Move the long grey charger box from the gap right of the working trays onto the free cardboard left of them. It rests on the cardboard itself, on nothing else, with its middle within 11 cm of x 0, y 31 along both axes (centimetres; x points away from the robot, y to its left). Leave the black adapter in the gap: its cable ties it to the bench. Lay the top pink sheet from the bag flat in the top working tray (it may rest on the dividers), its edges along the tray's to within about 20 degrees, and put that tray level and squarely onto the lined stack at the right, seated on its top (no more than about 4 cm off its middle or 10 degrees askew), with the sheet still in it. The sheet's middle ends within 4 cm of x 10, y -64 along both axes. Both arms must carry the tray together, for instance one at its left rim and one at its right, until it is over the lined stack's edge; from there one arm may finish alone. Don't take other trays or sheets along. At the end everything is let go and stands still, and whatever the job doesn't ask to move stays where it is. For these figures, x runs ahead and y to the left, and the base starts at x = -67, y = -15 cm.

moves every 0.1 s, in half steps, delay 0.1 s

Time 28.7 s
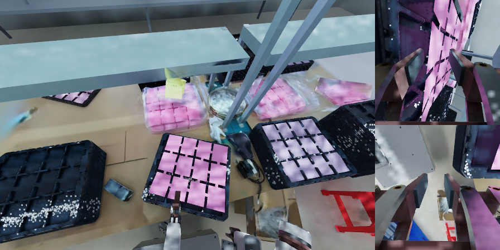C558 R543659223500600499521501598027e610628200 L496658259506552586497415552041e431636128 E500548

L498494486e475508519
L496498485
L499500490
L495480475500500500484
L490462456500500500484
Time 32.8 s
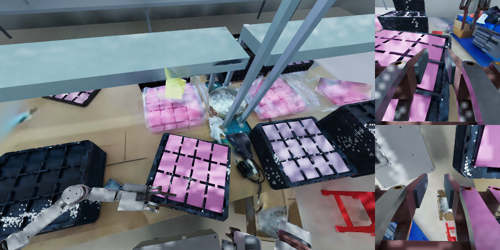C558 R543659223500600499521501598027e610628200 L490656255594534493494498400027e365611191 E500548

L424512495506516515500e474470515
L434508495502514512500e480474513
L448504497503510510500e486480510
L462504499501508508500e489486507
L480502499e495492505
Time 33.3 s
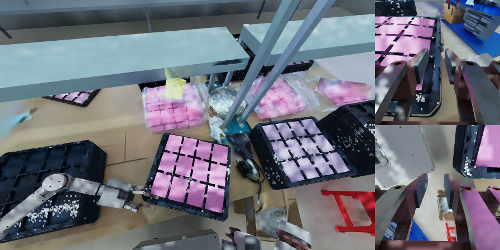C558 R543659223500600499521501598027e610628200 L472659253587546482480500402027e359604194 E500548

L494500501e498496502
hold
hold
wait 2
R484502510e484498510
R447504533e454494528
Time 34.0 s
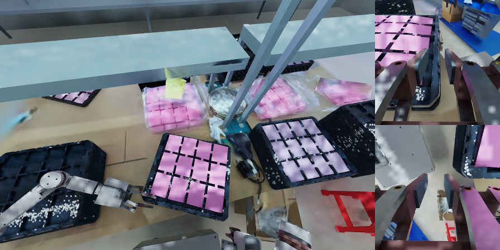C558 R542659223499600499521501598027e608628201 L471659253587546482479500402027e358603194 E500548

R405506555498502502500e419488547
R379504568e397480556
R380504566e394472554
R396500550502498498500e407472542
R435498531e440478526
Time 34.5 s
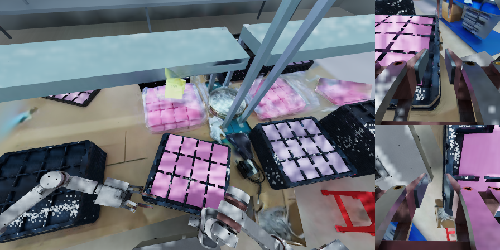C558 R517661238499600498522502597027e589624212 L471659253587546481479500402027e358603194 E500548

R472496510e474490511
R496498501
hold
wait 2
R501508508500498498494 L502510502502500500494
R502518516500498498494 L502520502502502500494
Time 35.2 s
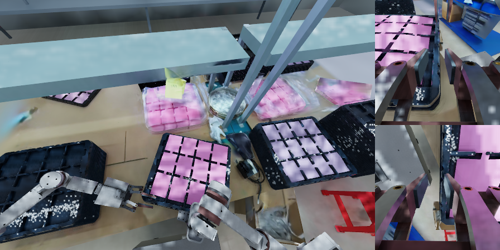C558 R510661241500600499521501598027e582622215 L470659253587546482479500402026e359603194 E500548

R503520519 L502524500500502500495
R504518517 L502520502
R503522508 L502522502e517518494
R502526502 L502526500e519520493
R502522498 L502522498
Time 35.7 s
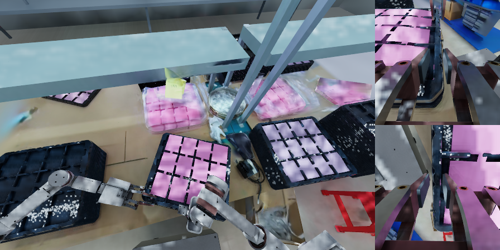C558 R510666245500600500520500598022e583622215 L470665254586547481478501402021e362605194 E500548

R502510498498498500479 L500510500500500500479
R500502500498498500479 L502502500500500500479
R498500500500500500490 L502500498500500500489
R500500500500498500490 L500500500500500500490
R500500500500498500490 L500500500500500500490
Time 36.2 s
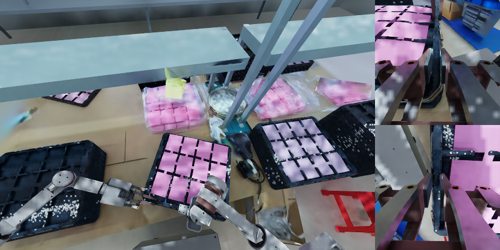C558 R511668245500600499521501598012e584622215 L470667254586547481479500402011e363606195 E500548

R514456504 L514454504
R527410510 L527408510
R551414525 L554416522
R574434535 L576436533
R549466523 L550464519
R513492510 L514488504e512504502
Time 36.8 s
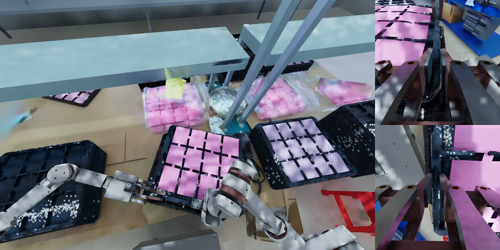C558 R523652250501600499520501598012e588618221 L482651258586547482479500402012e366602200 E500548

Le505508495
hold
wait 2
B501496496
B500491491
B500486488
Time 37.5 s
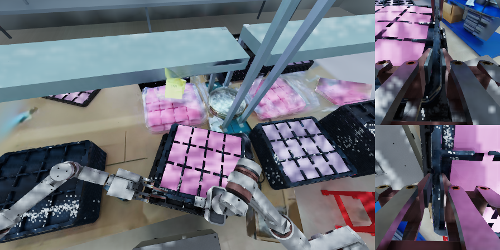C558 R524651250500600499521501598012e590617221 L483650259586547481479500402011e368602201 E500548

B500483486
B501481485
B501481484
B501481483
B501481483
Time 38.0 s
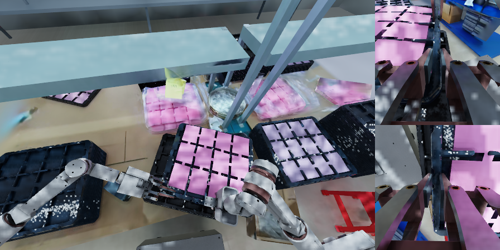C558 R533651250500600499524501597012e598617219 L492650260586547479476500403011e375602205 E500548

B500481483
B500481484
B500481484
B501481484
B501481484
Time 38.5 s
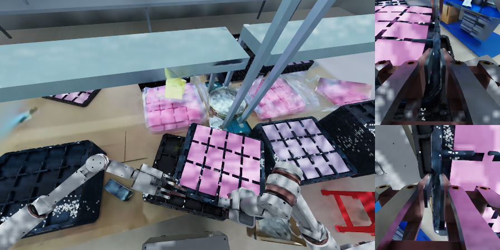C558 R543651249500600499527501596012e607617216 L503650261585547476472500404011e384602211 E500548

B501481483
B501481483
B500481483
B500481484
B500481484
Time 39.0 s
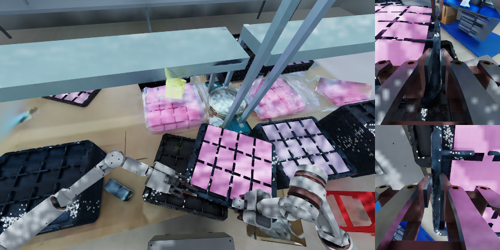C558 R554651248500600499531501595012e617617212 L514650261584547472469500405011e393602216 E500548

B500481484
B500481484
B500481484
B500481483
B500481483
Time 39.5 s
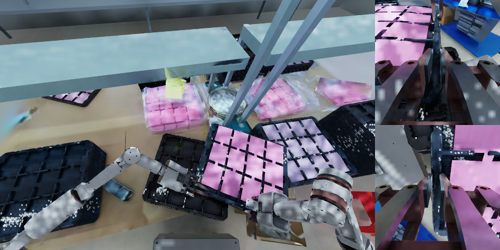C558 R565651247500600499535501594012e626617209 L525650262583547469465500406011e403602221 E500548

B500481483
B499481484
B499482484
B499482484
B499482484
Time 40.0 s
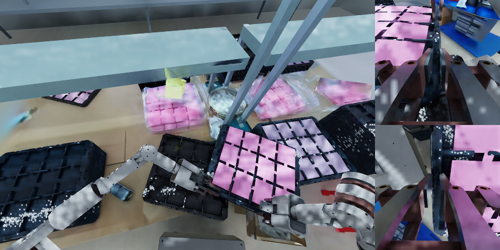C558 R575651245500600499538501592012e635617205 L537650262581547466461500408011e413602225 E500548

B498481483
B498481483
B498486488
B499491492
B499495496
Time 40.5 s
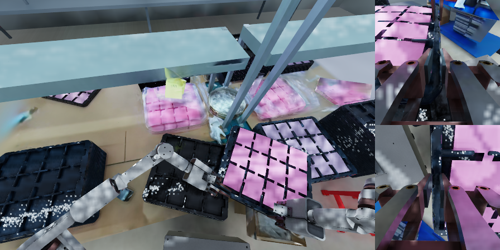C558 R585651243500600499542501591012e643617201 L547650261580547463458500409011e421602229 E500548

hold
hold
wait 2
R538474501 L538476503
R577450503 L577450505
R589442508502502500490 L589440506500502498490
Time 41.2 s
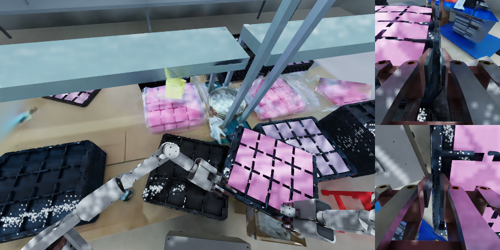C558 R591648242500600499542501591012e647616200 L553647260580547462457499410011e426601231 E500548

R589442508 L589440506
R587442507 L591440506502502500490
R587442506 L591440506e586478519
R551466506 L550464502e555492505
R514492503 L516488497
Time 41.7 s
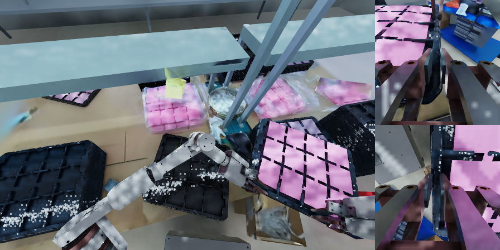C558 R614633244501600499543501590012e661610202 L576632262579547461456500410011e444596238 E500548

hold
hold
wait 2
L500500500500502500515
L500500500500502500515
L500500500498500500512
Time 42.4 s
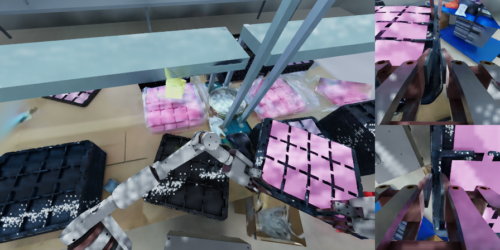C558 R615632244500600499543500591012e662610201 L578632262579547460455501411018e447595238 E500548

hold
hold
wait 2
L478458496
L453418494
L470448499
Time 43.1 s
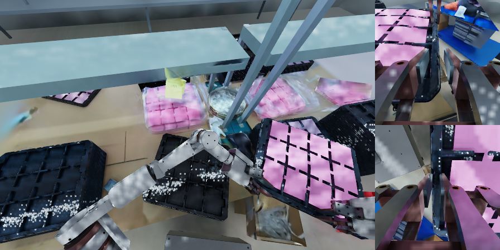C558 R616632243500600499543500590012e662610201 L575626261579546460455500411024e445595239 E500548

L492490503
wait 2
R500500504e498500500
R503500512e500500500
R510502521500496502490e502500500
R517504529500494504490e504500498
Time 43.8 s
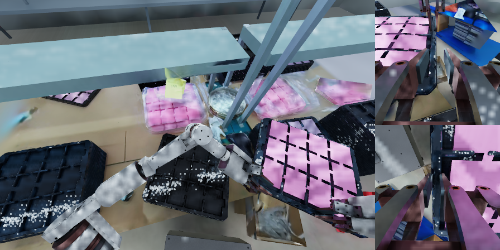C558 R616633245500600499542501591012e662610201 L572621262579546460455501411024e440592240 E500548

R524504538502492504490e504500498
R530506545502490504490e504500498
R537510549502490504490e506498497
R545512552502488502490e506498497
R551514553502486502490e506498497
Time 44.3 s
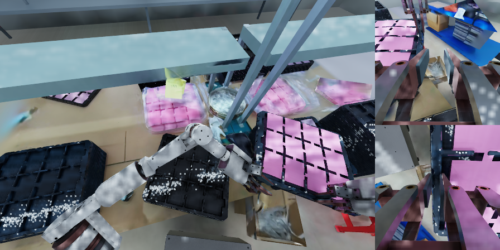C558 R624635257496600501532500595012e663609201 L572621262579546460455501411024e440592240 E500548

R559518553504486502490e506500495
R567522550502484500490e508500495
R571524546500484500490e508498497
R574526541502484500490e508498497
R578530535502482498490e508500495
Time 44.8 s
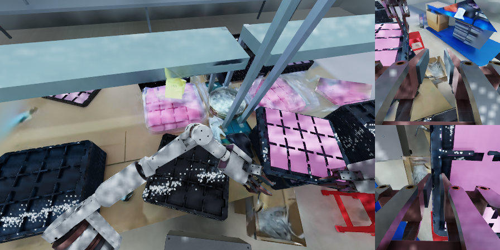C558 R641640271495600504516497599012e665609200 L572621262579546460455501411024e440592240 E500548

R577532529500482496490e506498497
R577534525498482498490e506496499
R574534517498482498490e506498497
R569534510498482496490e506498497
R563532504496482496490e506498497
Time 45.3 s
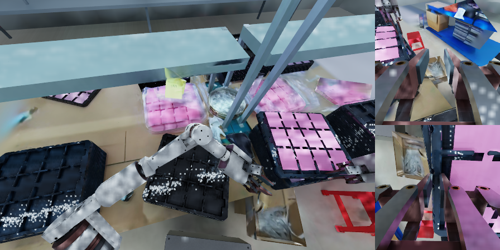C558 R662650278498600503497497600012e667609199 L572621262579546460455501411024e440592240 E500548

R556530501496484498490e506496499
R546526500496488498490e506498497
R536520497496490498490e504498500
R526514498498492500490e502500498
R516508499e502500498
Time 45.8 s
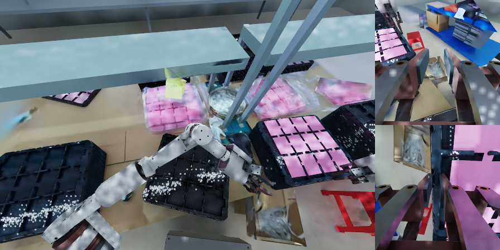C558 R675657278500600499484501599012e668608199 L572621262579546460455501411024e440592240 E500548

R506504499e500500498
hold
hold
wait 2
R500512500
R500524498
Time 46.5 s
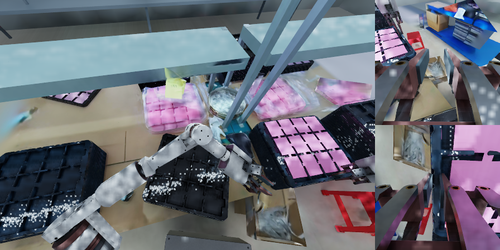C558 R676658278500600499484501599012e668609199 L572621262579546460455501411024e440592240 E500548

R500524496500498500490
R500512498500498500514
R500504498500498500514
R500502500500500500511
hold
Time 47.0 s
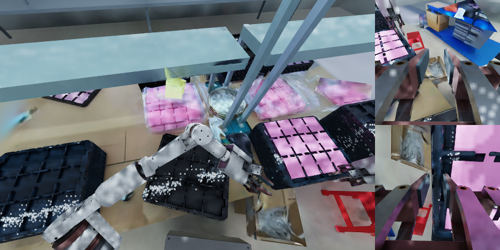C558 R676661278499600500483500598022e668610198 L572621262579546460455501411024e440592240 E500548

hold
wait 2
R500460500
R500420500
R499418468500500500512
R502430434500500500512
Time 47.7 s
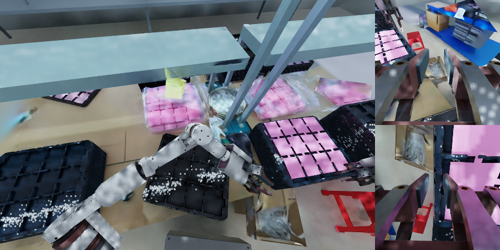C558 R676651276499600499482501598025e669608199 L572621262579546460455501411024e440592240 E500548

R504466457502500498508
R503492492
hold
hold
hold
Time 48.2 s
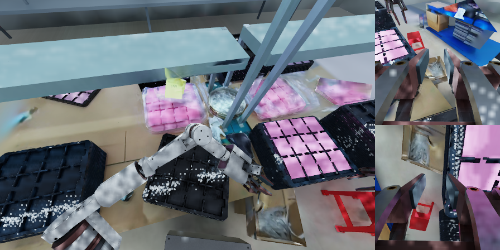C558 R676644269500600500483500598034e671609196 L572621262579546461455501411024e440593240 E500548

hold
hold
hold
hold
hold
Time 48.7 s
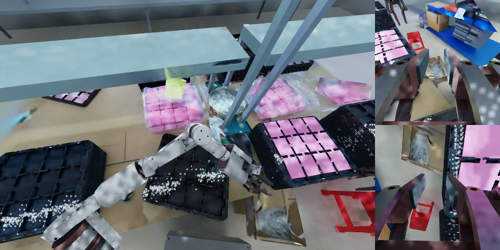C558 R676644269500600500483500598034e671609196 L572621262579546461455501411024e440593240 E500548

hold
hold
hold
hold
hold
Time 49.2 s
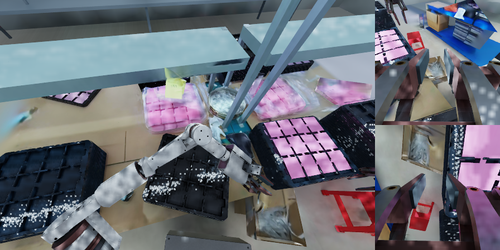C558 R676644269500600500483500598034e671609196 L572621262579546461455501411024e440593240 E500548

done
